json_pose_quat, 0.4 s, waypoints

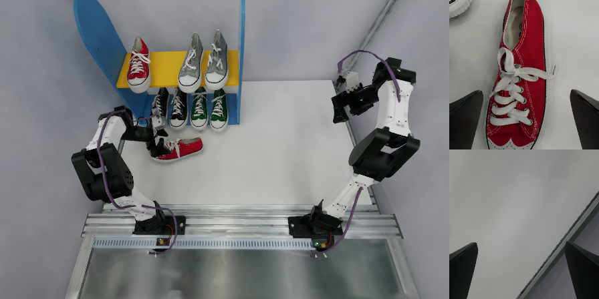R 398 -434 188, 39 23 -89, 50 -87 -1, 85. L 315 287 121, 23 -77 -60, -95 -32 3, 86. Camera -110 24 859, 47 3 -88, 0 -100 -3
{"right": {"position": [0.398, -0.434, 0.188], "rotation": [0.063, -0.940, -0.251, -0.223], "gripper": 0.085}, "left": {"position": [0.315, 0.287, 0.121], "rotation": [0.274, 0.729, -0.517, 0.355], "gripper": 0.086}}

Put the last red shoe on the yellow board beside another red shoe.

{"right": {"gripper": 0.086}, "left": {"position": [0.322, 0.281, 0.112], "rotation": [0.314, 0.676, -0.545, 0.384]}}
